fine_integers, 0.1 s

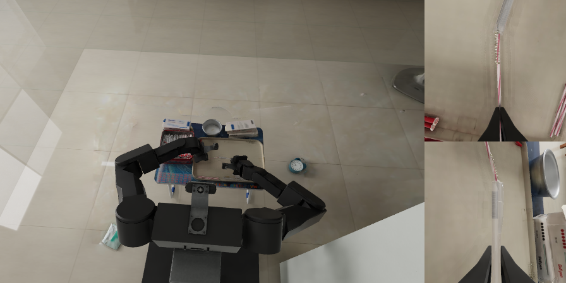R 447 -126 50, 66 43 -61, 70 -7 71, 9. L 441 22 54, 8 -33 -94, -97 -24 0, 1. Camera -180 -43 1248, 52 2 -85, 7 -100 1
44703,-12611,5027,17422,19663,12376,856,44138,2224,5357,22873,-17858,3989,96

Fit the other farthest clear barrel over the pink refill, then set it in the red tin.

44680,-12598,5066,17423,19647,12367,269,44136,2217,5360,22899,-17845,3976,0
